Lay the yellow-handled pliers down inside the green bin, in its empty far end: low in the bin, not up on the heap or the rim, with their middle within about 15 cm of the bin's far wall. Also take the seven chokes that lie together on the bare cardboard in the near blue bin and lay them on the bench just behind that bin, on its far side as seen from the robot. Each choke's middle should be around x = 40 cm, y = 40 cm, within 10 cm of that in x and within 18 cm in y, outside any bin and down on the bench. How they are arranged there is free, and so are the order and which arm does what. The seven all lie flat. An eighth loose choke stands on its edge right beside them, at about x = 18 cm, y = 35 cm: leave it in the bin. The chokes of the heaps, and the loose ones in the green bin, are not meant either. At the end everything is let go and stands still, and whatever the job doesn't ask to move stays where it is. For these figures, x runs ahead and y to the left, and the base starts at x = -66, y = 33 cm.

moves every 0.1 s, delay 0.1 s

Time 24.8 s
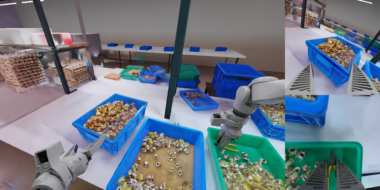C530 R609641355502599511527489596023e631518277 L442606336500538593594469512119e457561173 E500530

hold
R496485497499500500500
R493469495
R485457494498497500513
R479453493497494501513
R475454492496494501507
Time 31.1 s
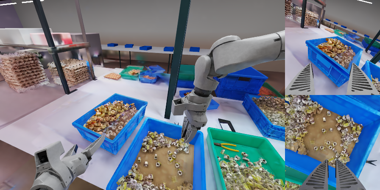C530 R550611340493600500496500600023e618506298 L442606336500538593594469512119e457561173 E500530

R507499514500503500490
R514500528500506500490
R515502530501506500490
R515503528500505500490
R516503529499506500490
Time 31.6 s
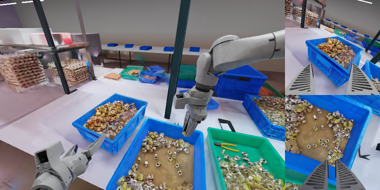C530 R554611350493600501503499600023e617507298 L442606336500538593594469512119e457561173 E500530

R515503529500506500490
R516504529500506500490
R517504530500506500490
R516504529500506500490e494510509
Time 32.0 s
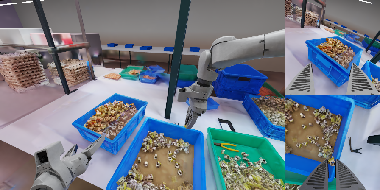C530 R561611362492600502512499599023e616508301 L442606336500538593594469512119e457561173 E500530

R516506529499506500490e492512511
R515508530499506500490
R514508528500506499490
R508519521500507499490
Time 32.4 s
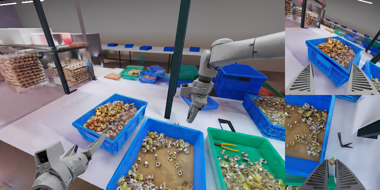C530 R568612375493600502522499598023e613512304 L442606336500538593594469512119e457561173 E500530

R504531514500507500490
R502534507499507500490
R500535502499507500490
R497537500499507500490
